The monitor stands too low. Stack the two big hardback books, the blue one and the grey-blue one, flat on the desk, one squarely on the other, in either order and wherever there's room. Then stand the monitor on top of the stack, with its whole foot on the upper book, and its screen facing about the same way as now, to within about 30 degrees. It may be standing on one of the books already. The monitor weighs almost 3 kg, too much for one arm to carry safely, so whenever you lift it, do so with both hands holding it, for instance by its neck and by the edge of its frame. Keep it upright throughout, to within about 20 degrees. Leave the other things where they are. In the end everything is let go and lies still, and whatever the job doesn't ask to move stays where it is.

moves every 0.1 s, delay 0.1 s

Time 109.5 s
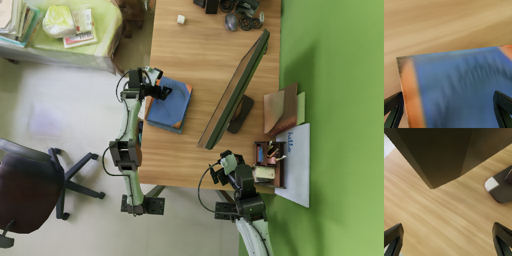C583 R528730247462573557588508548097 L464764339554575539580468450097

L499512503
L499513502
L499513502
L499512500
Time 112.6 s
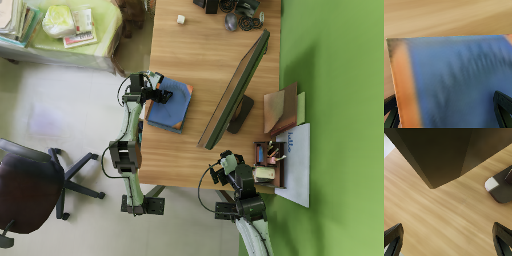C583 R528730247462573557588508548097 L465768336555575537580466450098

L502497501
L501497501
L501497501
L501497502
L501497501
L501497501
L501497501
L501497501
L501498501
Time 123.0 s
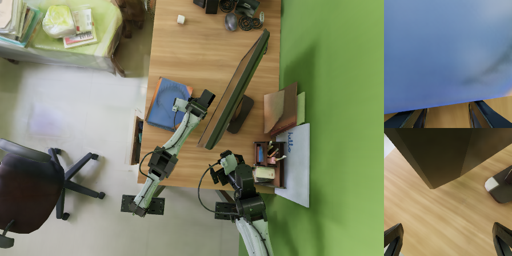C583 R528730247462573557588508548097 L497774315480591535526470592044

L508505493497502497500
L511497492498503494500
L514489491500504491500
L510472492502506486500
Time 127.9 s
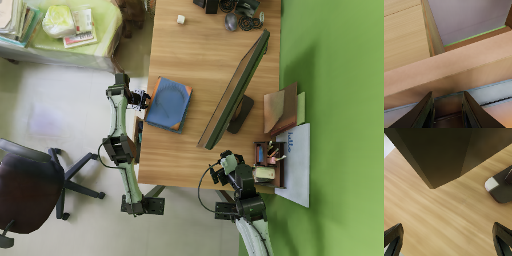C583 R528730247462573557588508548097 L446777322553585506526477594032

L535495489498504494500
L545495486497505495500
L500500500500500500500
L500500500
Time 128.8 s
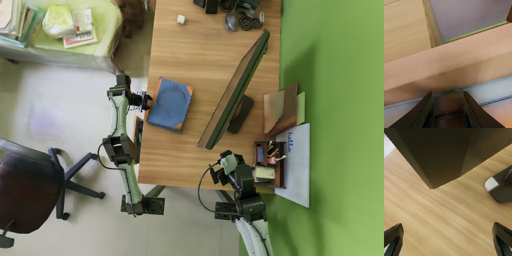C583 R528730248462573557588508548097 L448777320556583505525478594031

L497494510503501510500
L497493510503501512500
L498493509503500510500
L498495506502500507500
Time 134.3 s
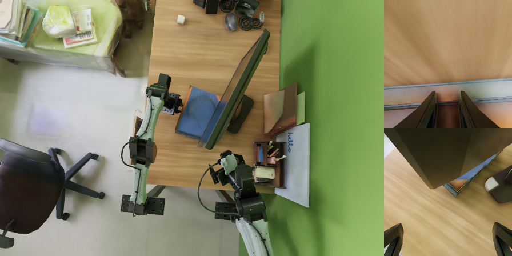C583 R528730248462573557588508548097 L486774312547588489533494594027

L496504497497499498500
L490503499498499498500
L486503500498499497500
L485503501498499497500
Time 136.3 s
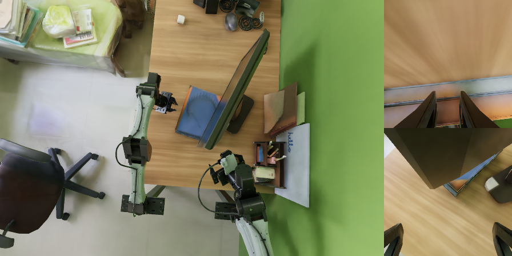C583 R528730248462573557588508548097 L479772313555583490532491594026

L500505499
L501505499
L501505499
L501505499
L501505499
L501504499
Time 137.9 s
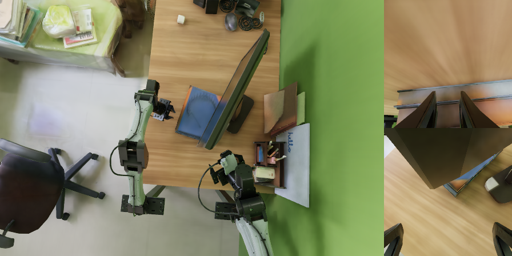C583 R528730248462573557588508548097 L475770303550586489539490592026

L497438479539519515540
L496447477537519516540
L497450476537519516540
L497448477537518517532
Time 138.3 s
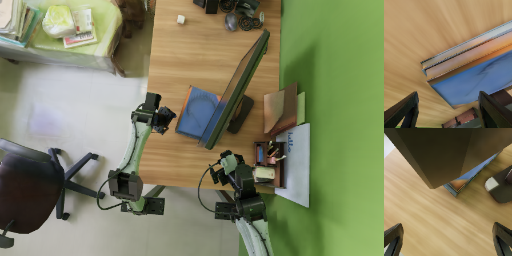C583 R528730248462573557588508548097 L475752291539592508558469576070

R505503509502498501500 L499446476538518516523
R510505518504496502500 L500445476538518516507
R515508530506492504500 L501446474538517516500
R514510535507488505500 L502447474537517516500
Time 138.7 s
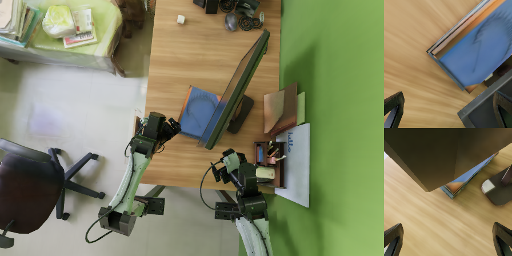C583 R531730251462571559588508547097 L476738278532590529575457550097

R512511537508485505500 L503448473537516516500
R509508537510483506500 L504448474537515516500
R509502537513482506500 L505448473537514516500
R510499539514482506500 L507447474537514515500
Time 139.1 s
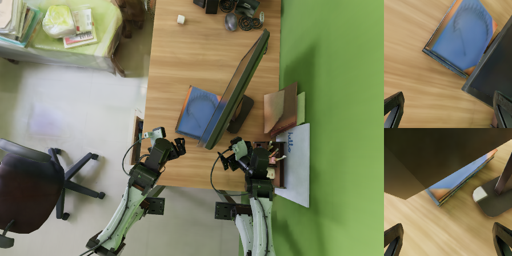C583 R537736261456569557585512552097 L479727266530583547587456523097

R510495541515483506500 L509446475537513515500
R511494542516483506500 L510446476537511514500
R511495541515483506500 L514446480537510513500
R513497539514484506500 L516445483537509512500
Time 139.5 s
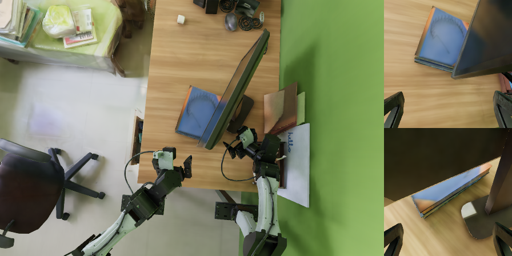C583 R544740275444560557576512563097 L487712251533568565594469485097

R513498538514484506500 L523446492537508511500
R513500536513484507500 L529444499537508510500
R513501536512485507500 L532447511535507506500
R513502535511485507500 L533450519533507504500
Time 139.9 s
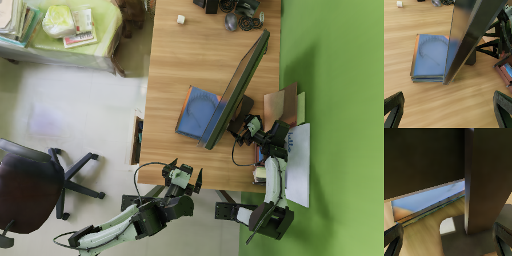C583 R551742289434551556568508573097 L498704244537554576592492461097

R511503528509486507500 L527456522529506501500
R509503523507487507500 L524463521526506500500
R505503513504490507500 L517471517520504498500
R502503507502492507500 L512474515516502497500
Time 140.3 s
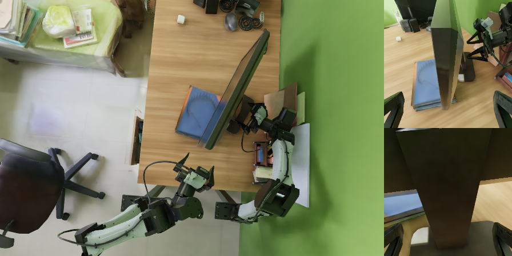C583 R556743301427543553559501581097 L507699249542539582587509451097

R498502499500494506500 L505475510512500495500
R497502496499496506500 L502477507509499493500
R497502495498497505500 L499481504507499493500
R497502496498498505500 L498483504506498493500
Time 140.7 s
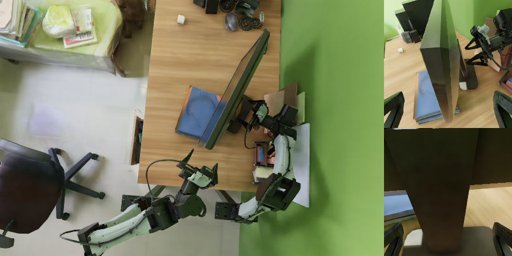C583 R557743303424540551556500583097 L510696251544534583585514450097

R498503496498498504500 L497484503505498494500
R498503496498498504500 L497483503505498493500
R499503497498499504500 L496485503504498494500
R499502498498499503500 L495487502503498495500
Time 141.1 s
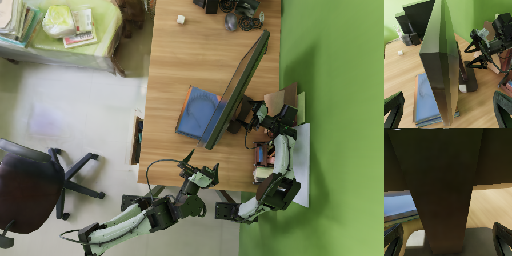C583 R557744302423539550555501584098 L511695251545531584585513449097

L495489501502498496500
L497494501501499498500
L499498501
hold
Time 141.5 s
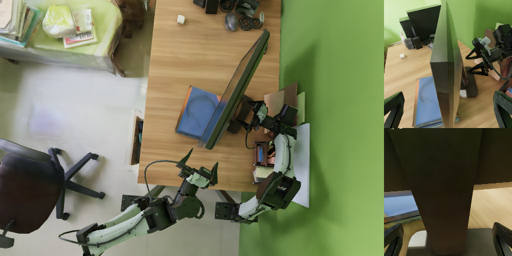C583 R556744302421538549554503584098 L510692252545527585587511451097

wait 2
R498504501 L503502505
R496508502 L505503510
R493512503 L509503514
R492516503 L514504515
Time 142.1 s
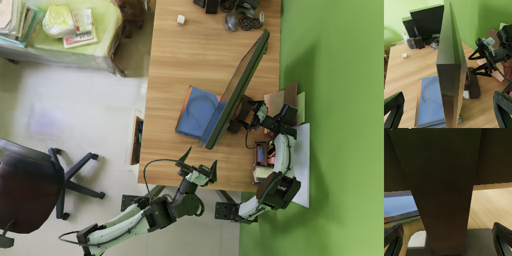C583 R557744302422538549554502584098 L509693254542527586588512453097

R490520503 L515502514500503499500
R486521504 L515499513501504498500
R485520506 L515497512501504497500
R487519506 L515497511501504497500
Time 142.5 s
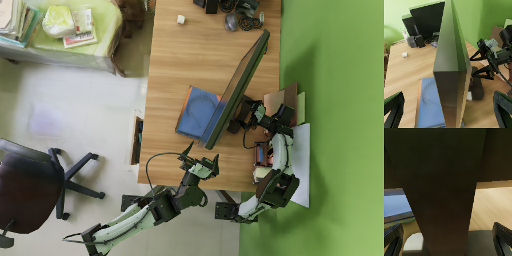C583 R554747304421537549554502584098 L511695259541529586588513454097

R491516505498502499500 L514497508500503498500
R493515504498503499480 L513496507500503498464
R493515504498503498480 L512495506500503498464
R492515504498502498490 L511495507501503498481
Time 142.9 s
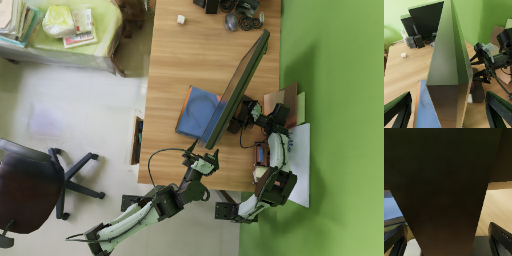C583 R552750305421536549553503584088 L513697262542529586588513453081

R492514505498502498500 L512495508501503498500
R493514503498502498500 L511495506501503498500
R495514502497502498500 L511495505500503498500
R496512501497502498500 L510494503500503497500
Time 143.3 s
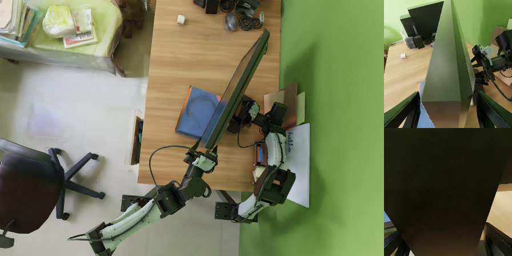C583 R550751306421536549554502584078 L514698264542529586588513453062

R497511501497502498460 L509493502501503497460
R497510501498502498460 L508494501501503498460
R498510501498502498460 L506494502501501498460
R500509502499502498460 L504493503501500498464
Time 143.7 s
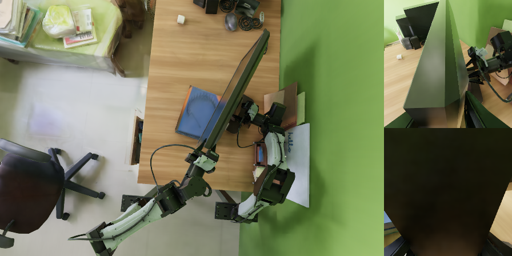C583 R549752306420536549553503585059 L515698264544529585586512451037

R500509502499502498460 L504494503501500498464
R499509502499502498460 L504493503501500498464
R499509502499502498490 L504493503
R500509502499502497490 L504493503
R500509502499502498490 L504493503
R499509502499502498490 L504494503
R499509502499502498490 L504493503
R499509502499502498490 L504494503
R499509502499502498490 L504493503
R500509502499502498490 L504493503
R501499503500503498490 L503494501
R503492503501503498490 L502495499
R504486503502503498490 L501495498501501497490
R504481503502503498490 L500495497502501497490
R504477503503503498490 L500496496502501497490
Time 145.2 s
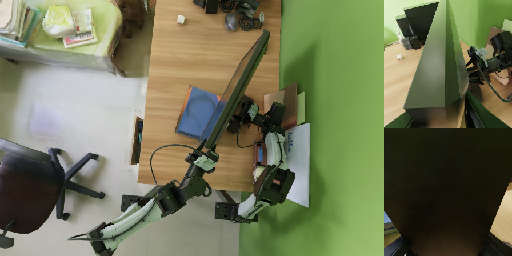C583 R549752306420536549553503585059 L515698264544529585586512451037

R503475503503502498490 L499496496501501497490
R502472503504502498490 L499495496501501497490
R502469504505502499490 L499494496501500497490
R501466504507501499490 L499493496501500497490
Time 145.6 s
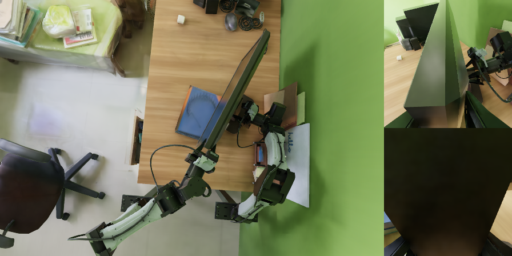C583 R549752306421536549553503585059 L515698264545528585586512451037

R501463505508501499490 L498493497501500497490
R501462505508501499490 L498492497501500497490
R501462505508501499490 L498492497501500497490
R501462505508501499490 L498492497501500497490
R501462505508501499490 L498492497501500497490
R501462505508501499490 L498492497501500497490
R501463505508501499490 L498492497501500497490
R501464505508501499490 L498492497501500497490
R501464505508500500490 L498492497501500497490
R501465505508500500490 L498492498501499497490
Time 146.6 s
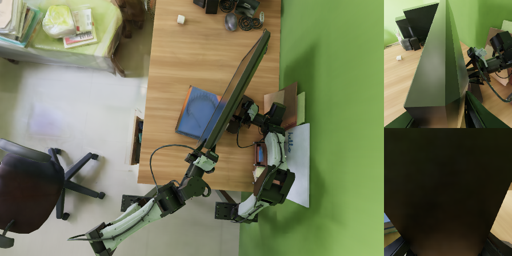C583 R549752306421537549553503584059 L515698264545528585586512450037

R501465506508500500490 L499492498501499497490
R501466506509500501490 L499492498501499497490
R501467507509500502490 L499493499502499496490
R501467507509500502490 L500493499501499496490
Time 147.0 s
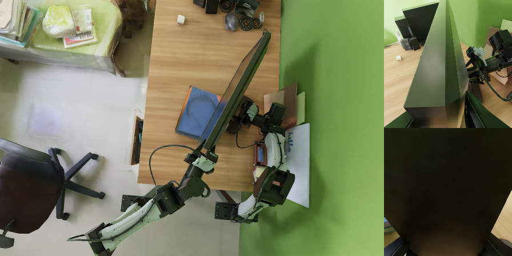C583 R549752305422540548554503584059 L515698264546528584585512450037

R501468507509499503490 L500493500501499496490
R501467508510499503490 L500493500501499496490
R502468508510499503490 L501493500501499496490
R502468508510499503490 L500493500501498496490
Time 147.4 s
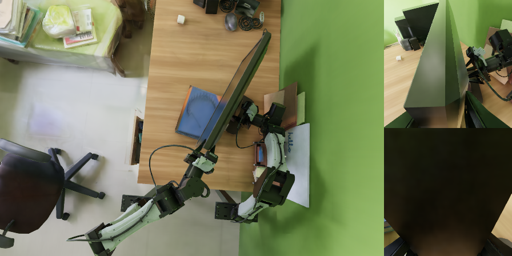C583 R549752305422541548554503584059 L515698264546528584585512450037

R501472510509498503490 L499484501502498494490
R501478512509497502490 L498476503504497492490
R505478514510497502490 L497469503505497491490
R508478517511496501490 L495461503506497489490
R510477518511496502490 L495459502506497489490
R512477519512496502490 L494458502506497489490
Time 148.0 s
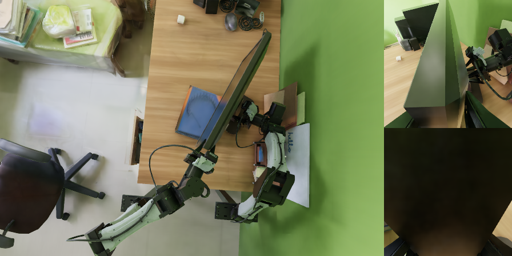C583 R549751305423543547554503584059 L515697264546528584585512449037

R511477517512496504490 L494457501505497490490
R510480515512496505490 L494458500505497490490
R509478514512496505490 L494455499505498491490
R510474514512497505490 L495451499505498491490
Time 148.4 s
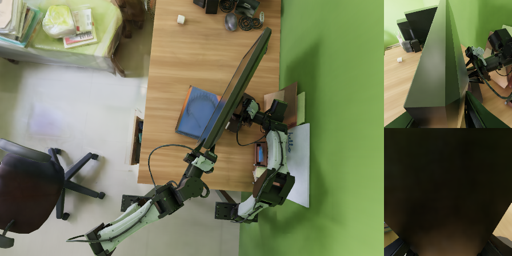C583 R549748306424545547553502585059 L514694264546527585586511450037

R511465514513497505490 L495443498505498491490
R512457514513497506490 L495436497506498491490
R511448513514497505490 L492429496507498491490
R509442513515498505490 L488424494507498490490
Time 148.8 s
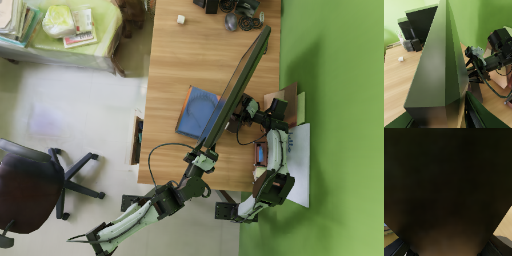C583 R548744306423546545552504585059 L514690265544529585586511451037

R503438512515497505490 L482421491507498489490
R505447512515497505490 L482431491508498489490
R501447513515497505490 L479431491508497489490
R505459512515497505490 L482442492507498489490
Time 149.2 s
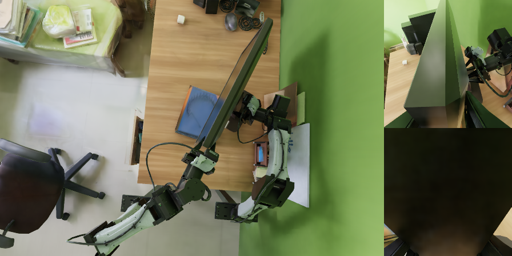C583 R546734307423546544551503586059 L513680265544529585587512452037

R506467511514498505490 L483448492506498489490
R510472512514498505490 L486454493507498489490
R512474512514498505490 L488457493507498489490
R512474513515498505490 L488457493507498489490
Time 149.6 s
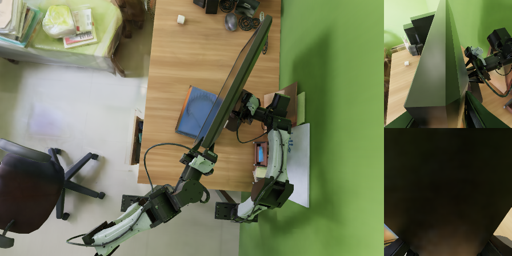C583 R545731306422545543550504586059 L512677264543529585587512452037

R512474513515498505490 L488457493507498489490
R512474513515498505490 L488457493507498489490
R512474513515498505490 L488457493507498489490
R503476512514497505490 L479457491507497489490
R495477512513497505490 L471458488507496489490
R481479511512495505490 L457459485506494489490
R468481511512494505490 L445461481506493489490
R477482511512496506490 L452462482507494489490
R477484511512496506490 L452464482507493490490
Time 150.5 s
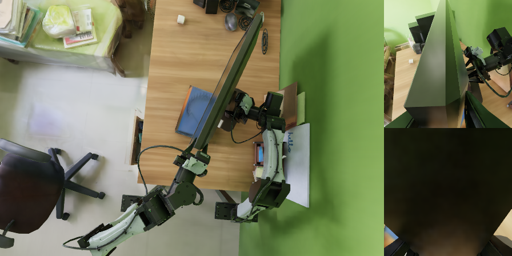C583 R538731306421546541548504588059 L506676263541529587588512454037

R479485513512497506490 L454466483507494490490
R485485516513498505490 L458468485506494490490
R480485517513497505490 L453467484506493491490
R476484518513497505490 L449467483507492491490
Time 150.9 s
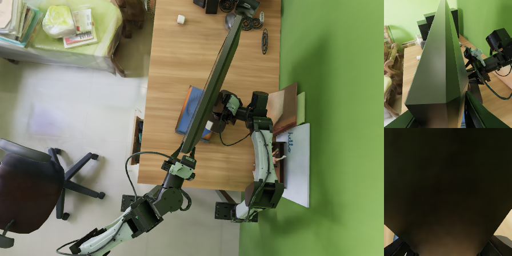C583 R524731304419547535542505591059 L495676260536528589591511460037

R480484520513498505490 L452468484507493491490
R480487521513499505490 L452470483508493491490
R483488522513499505490 L455470484508493492490
R488489525513500505490 L458472485508494492490
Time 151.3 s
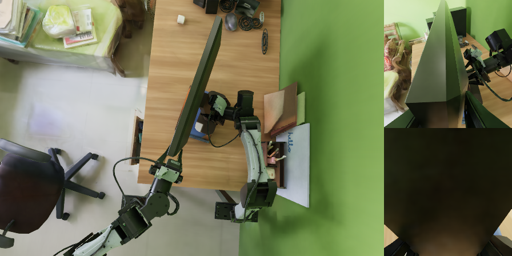C583 R511731303417547529536506593059 L485675258531528591593510465037

R497489527513501505490 L467471488508495492490
R501490529514502506490 L471472489508496493490
R503490531514503506490 L473473490508496493490
R504491532514503506490 L474474490507496493490
